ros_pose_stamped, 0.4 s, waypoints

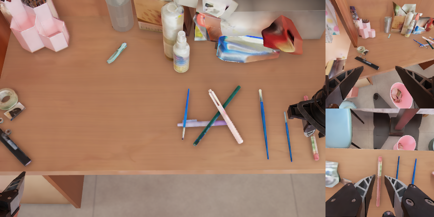R 463 -268 27, -1 0 -100, -1 100 0, 22. L 352 307 99, 78 -21 -59, -26 -97 -1, 80. Camera 153 1 703, 47 4 -88, 1 -100 -4
right_pose: {position: {x: 0.4628, y: -0.2682, z: 0.0268}, orientation: {x: 0.006, y: -1.000, z: 0.002, w: 0.004}}
right_gripper: {position: 0.0217}
left_pose: {position: {x: 0.3521, y: 0.3073, z: 0.0993}, orientation: {x: 0.884, y: -0.118, z: 0.448, w: 0.057}}
left_gripper: {position: 0.0796}

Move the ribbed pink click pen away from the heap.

right_pose: {position: {x: 0.4802, y: -0.1066, z: 0.0531}, orientation: {x: 0.245, y: -0.970, z: 0.000, w: 0.002}}
right_gripper: {position: 0.0249}
